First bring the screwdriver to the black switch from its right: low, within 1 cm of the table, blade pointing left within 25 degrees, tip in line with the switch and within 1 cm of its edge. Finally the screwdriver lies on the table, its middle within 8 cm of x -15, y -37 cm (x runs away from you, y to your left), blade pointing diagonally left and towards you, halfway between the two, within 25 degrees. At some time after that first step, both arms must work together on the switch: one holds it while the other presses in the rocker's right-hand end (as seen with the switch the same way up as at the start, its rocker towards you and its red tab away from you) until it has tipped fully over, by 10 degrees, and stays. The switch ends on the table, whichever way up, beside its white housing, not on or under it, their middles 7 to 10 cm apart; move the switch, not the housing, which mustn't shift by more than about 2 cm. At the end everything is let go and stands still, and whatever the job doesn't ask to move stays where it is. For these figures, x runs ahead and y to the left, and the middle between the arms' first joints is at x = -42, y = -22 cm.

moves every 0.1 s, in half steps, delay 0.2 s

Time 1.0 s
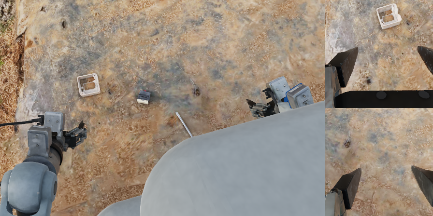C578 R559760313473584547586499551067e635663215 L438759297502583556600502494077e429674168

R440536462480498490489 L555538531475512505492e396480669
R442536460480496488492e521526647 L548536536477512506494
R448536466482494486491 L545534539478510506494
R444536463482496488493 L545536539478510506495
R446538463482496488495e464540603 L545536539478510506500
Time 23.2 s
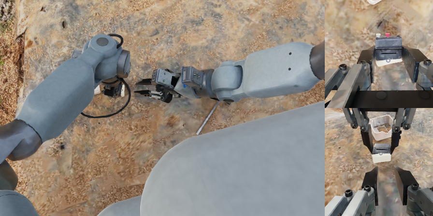C578 R478784324419558509511500599024e594669312 L465793324502600500525500597034e420679255

R519486496500498500515e527490495 L488510498
R523486498500500500511e530490493 L490510500
R517488495 L490510500
R514490492 L490508500
R515490495 L488508500
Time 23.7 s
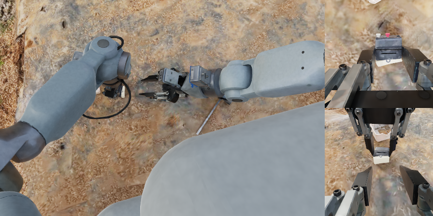C578 R482780323418557509511500599039e600666312 L465795324502600499524500597034e421680255

R515490499 L490508500
R515490497 L490508500
R511494498 L490506498
R509500498 L490506498
R506502499 L490504500
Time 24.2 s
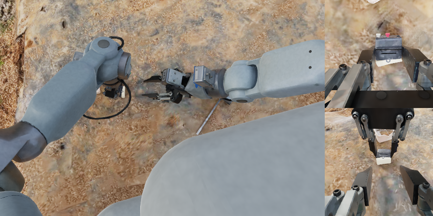C578 R483777322418557509511500599039e602664312 L465796324502600499524500597034e422680255

R506502499 L488504500
R506502499 L492502500
R506502499 L494502499
R504502499 L496502499
hold
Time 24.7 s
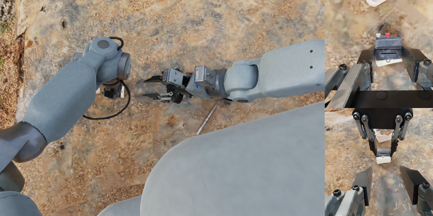C578 R484777322418557509511500599039e603664312 L464797324501600499524500597034e422681255

hold
hold
hold
L498500500500500500524
L500500500500500500524
L500500500500500500519
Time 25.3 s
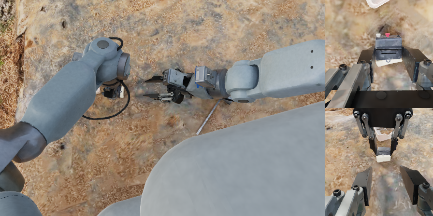C578 R484777322419557508511500599039e603664312 L464797324501600499524500597035e422681255

L502500500500500500506
hold
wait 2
L500476500
L500452500
L499414504
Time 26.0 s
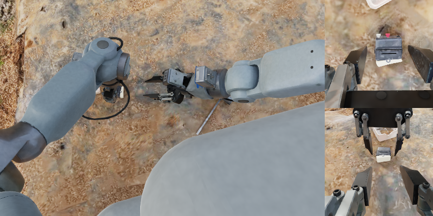C578 R484777322419557508511500599039e603664312 L464796323501600499524501597055e421680255

L503388507
L506422511
L508468512
L502496500
hold
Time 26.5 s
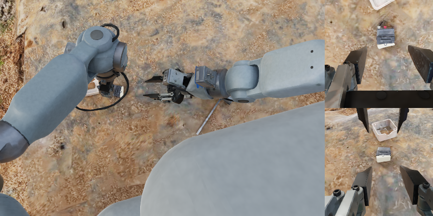C578 R484777322419557508511500599039e603664312 L463779324500600500524500597055e414675254

hold
hold
hold
hold
hold
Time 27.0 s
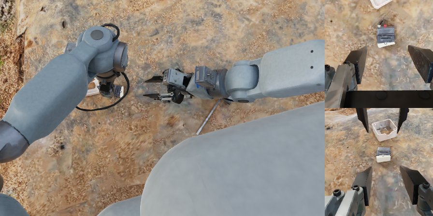C578 R484777322419557508511500599039e603664312 L464779324501600499524500597055e414675254

hold
hold
hold
hold
hold
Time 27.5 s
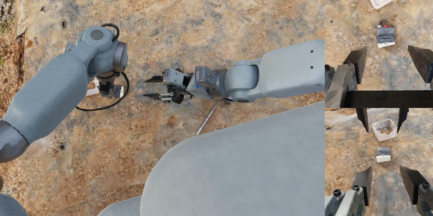C578 R484777322419557508511500599039e603664312 L464779324501600499524500597055e414675254

hold
hold
hold
hold
hold
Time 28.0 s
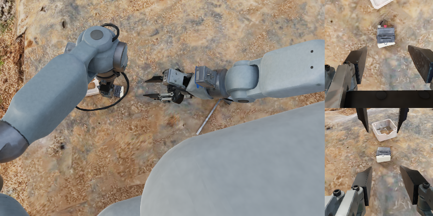C578 R484777322419557508511500599039e603664312 L464779324501600499524500597055e414675254

done
